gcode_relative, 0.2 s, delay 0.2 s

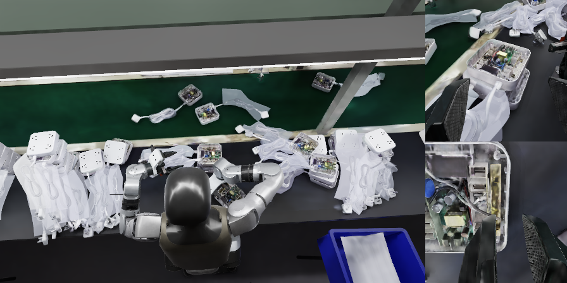R 204 -102 47, -2 -1 -100, 77 64 -2, 19. L 277 66 173, 39 -88 -26, -91 -41 0, 60. Camera -167 -48 1075, 49 -3 -87, -7 -100 -1

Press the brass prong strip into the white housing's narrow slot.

T1 G91 G1 X0.7 Y3.6 Z-6.7 A0.0 B0.0 C0.0 S20.1
T2 G91 G1 X0.0 Y0.0 Z0.0 A0.0 B0.0 C0.0 S60.4
